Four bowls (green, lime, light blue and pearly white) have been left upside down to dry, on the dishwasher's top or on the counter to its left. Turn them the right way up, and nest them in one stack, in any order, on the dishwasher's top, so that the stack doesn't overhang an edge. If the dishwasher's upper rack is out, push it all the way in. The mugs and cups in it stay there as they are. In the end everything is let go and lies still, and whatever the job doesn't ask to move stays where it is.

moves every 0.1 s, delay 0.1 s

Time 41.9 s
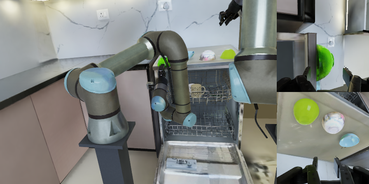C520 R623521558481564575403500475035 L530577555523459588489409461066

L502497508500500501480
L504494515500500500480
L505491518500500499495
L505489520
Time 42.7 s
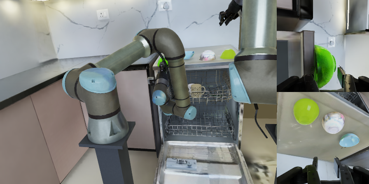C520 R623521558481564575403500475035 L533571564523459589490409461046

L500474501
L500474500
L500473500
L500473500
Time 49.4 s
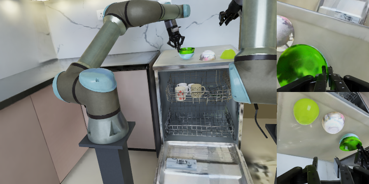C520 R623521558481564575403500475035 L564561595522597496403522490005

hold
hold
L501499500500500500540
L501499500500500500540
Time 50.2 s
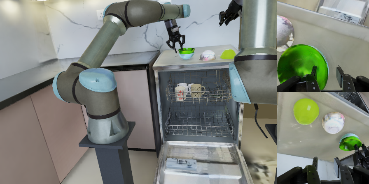C520 R623521558481564575403500475035 L564561595522597496403522491047

L495474501500500500513
L493461502
L493460502
L494468501
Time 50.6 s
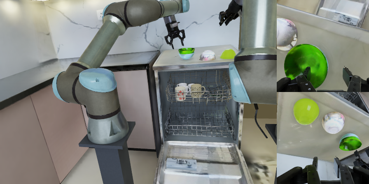C520 R623521558481564575403500475035 L562552595522597496403522491066

L497483501
L499492501
hold
L500502500
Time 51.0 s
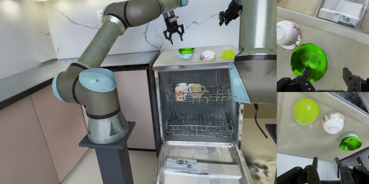C520 R623521558481564575403500475035 L561546595523597496403522491066

hold
hold
hold
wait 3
R498506505497502501531 L495496499502502499500
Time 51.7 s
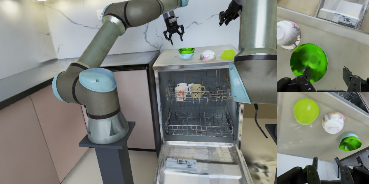C520 R623521558481564575403500475035 L561546595522597496403522491066

R497512510493505502531 L491493497505504498500
R490530526483512503530 L477480494514511494500
R486543537476517503517 L467470492521516492500
R481555548471523502500 L451459488529523491500
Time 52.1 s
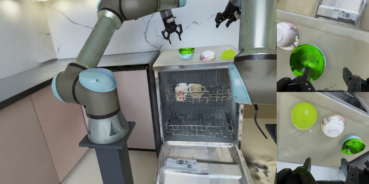C520 R621527563486572568401495485064 L556543594527596504404527501066

R481558549470525501500 L446453486534525492500
R481556548471526500500 L440449484539526494500
R482553545473525499500 L440448484541525495500
R487539532481518498500 L444452485539522498500
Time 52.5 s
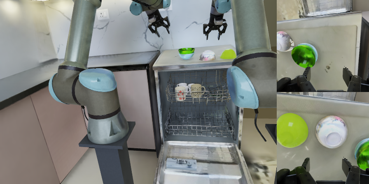C520 R614547581502592539402494518067 L537527590541585533413526542066

R491527522488512498500 L448456486536520500500
R496512508495505499500 L464468490526513501500
R498506504498502500500 L474477493519508501500
L490489496508503500500
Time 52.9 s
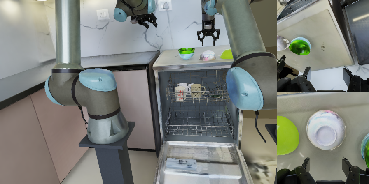C520 R611556588508597524405500532067 L520513586552567554426504567066

L495495498504501500500
hold
hold
hold
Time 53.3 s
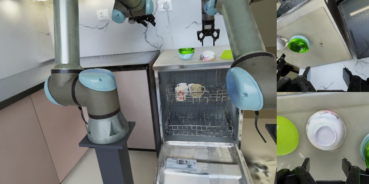C520 R611556588508597524405500532067 L518511585552564557427500568066

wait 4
R501510504500502500500
R503519508500503500500
R504530512500505500500
R503534512500505500500
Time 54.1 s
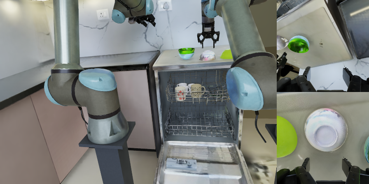C520 R612561590508597523406500534067 L518511585552564557427500568066

R500529503500504500500
R496520493
R490508481
R486500477
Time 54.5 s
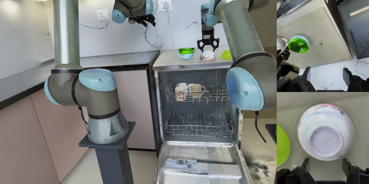C520 R612571590509597523408500538067 L518511585552564557427500568066

R482496472
R481497470
R483496473
R486496477
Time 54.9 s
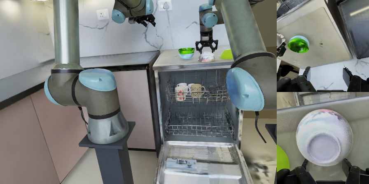C520 R606572580509597523408500538067 L518511585552564557427500568066

R490496483
R492497486
R495497490
R496497492
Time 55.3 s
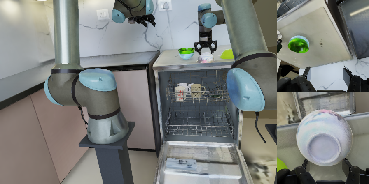C520 R603572573509597523408500538067 L518511585552564557427500568066

R498496496
R498496499
R499496500
R499497500
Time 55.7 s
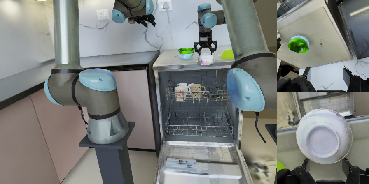C520 R602572572509597523408500538067 L518511585552564557427500568066

R500497500
R500497500
R500497500
R499497501
R500498501
R499498500
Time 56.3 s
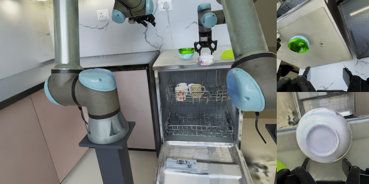C520 R602571572509597523408500538067 L518511585552564557427500568066

R500499500
hold
R500491502
R500482503
R500468498505495497500
R499461493509490494500
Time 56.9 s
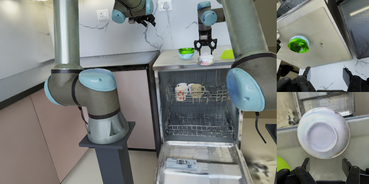C520 R602567572509597523407500538067 L518511585552564557427500568066

R495468480517482488500
R492480472521478484500
R490490461524474478500
R490489459525473475500
